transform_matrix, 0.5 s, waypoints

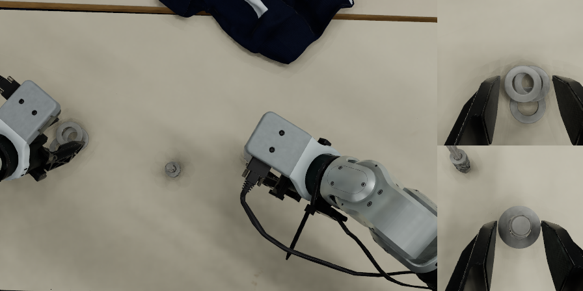R 312 -43 65, 34 56 -75, 85 -53 0, 35. L 349 214 27, 37 -41 -83, -67 -74 6, 43. Camera 241 10 683, 13 0 -99, -3 -100 0
right matrix: 0.399 0.850 0.344 0.312 0.639 -0.527 0.560 -0.043 0.658 -0.003 -0.753 0.065; gripper: 0.035
left matrix: 0.639 -0.675 0.368 0.349 -0.540 -0.735 -0.410 0.214 0.547 0.063 -0.835 0.027; gripper: 0.043

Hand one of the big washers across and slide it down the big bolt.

right matrix: 0.426 0.849 0.312 0.311 0.671 -0.528 0.521 -0.045 0.608 -0.013 -0.794 0.040; gripper: 0.000
left matrix: 0.719 -0.650 0.246 0.348 -0.530 -0.742 -0.412 0.219 0.450 0.166 -0.877 0.013; gripper: 0.042
